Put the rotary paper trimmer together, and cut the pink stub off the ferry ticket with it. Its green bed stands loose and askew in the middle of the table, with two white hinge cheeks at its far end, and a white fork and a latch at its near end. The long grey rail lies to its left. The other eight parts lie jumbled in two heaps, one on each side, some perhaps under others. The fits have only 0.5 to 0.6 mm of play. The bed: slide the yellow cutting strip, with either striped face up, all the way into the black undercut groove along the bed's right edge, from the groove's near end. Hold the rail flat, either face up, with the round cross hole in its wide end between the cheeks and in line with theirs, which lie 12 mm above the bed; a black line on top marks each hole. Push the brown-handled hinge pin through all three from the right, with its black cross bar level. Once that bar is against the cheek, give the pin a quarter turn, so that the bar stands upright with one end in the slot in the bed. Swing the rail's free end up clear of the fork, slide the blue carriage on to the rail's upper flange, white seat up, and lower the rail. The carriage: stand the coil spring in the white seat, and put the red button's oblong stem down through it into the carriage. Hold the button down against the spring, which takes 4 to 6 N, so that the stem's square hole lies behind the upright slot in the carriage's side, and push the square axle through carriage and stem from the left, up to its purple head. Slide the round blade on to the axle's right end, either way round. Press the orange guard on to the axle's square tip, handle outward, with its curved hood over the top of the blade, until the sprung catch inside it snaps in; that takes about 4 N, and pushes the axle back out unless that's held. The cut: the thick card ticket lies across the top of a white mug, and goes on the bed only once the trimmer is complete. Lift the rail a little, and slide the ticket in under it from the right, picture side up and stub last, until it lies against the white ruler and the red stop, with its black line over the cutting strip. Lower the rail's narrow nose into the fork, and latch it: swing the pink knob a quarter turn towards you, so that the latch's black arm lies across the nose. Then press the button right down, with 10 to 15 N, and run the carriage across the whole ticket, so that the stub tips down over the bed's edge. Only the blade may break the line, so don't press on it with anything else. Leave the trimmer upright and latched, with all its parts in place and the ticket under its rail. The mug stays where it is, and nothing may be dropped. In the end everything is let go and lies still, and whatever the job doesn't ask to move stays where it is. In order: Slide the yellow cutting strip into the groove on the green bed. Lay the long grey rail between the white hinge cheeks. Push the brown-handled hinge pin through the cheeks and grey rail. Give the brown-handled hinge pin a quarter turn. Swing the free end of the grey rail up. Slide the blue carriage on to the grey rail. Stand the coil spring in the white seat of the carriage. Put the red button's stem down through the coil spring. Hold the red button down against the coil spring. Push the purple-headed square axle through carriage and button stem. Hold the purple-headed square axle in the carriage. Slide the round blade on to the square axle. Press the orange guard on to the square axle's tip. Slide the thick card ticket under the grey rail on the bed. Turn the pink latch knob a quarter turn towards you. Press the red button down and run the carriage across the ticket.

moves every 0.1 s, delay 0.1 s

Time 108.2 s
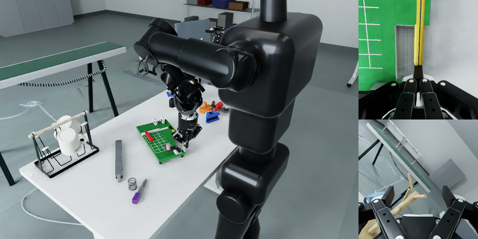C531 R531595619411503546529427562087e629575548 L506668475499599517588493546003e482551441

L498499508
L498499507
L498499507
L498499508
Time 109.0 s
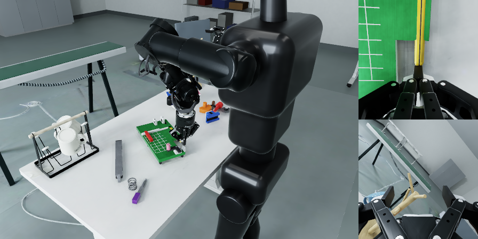C531 R531595619411503546529427562087e629575548 L504668479499598517588493546003e483551442

L499499506
L500499505
L500499504
L500499505
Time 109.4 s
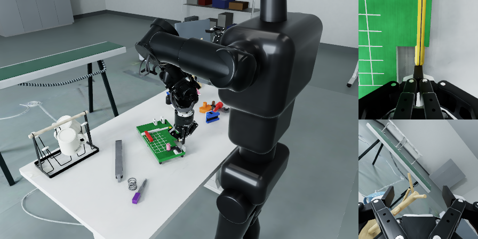C531 R531595619411503546529427562087e629575548 L503668481499599517588493546003e483552443

L499499506
L499499507e498504498
L498498508e497504497
L497498509
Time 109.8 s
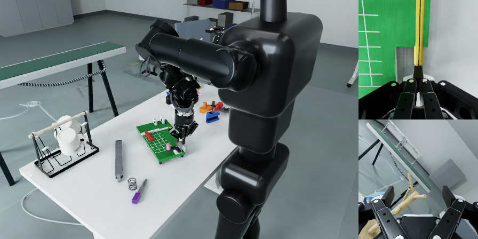C531 R531595619411503546529427562087e629575548 L503668481500599516589493545003e483552442

L496498508
L500500500500500500500
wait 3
L501485497
L504471493
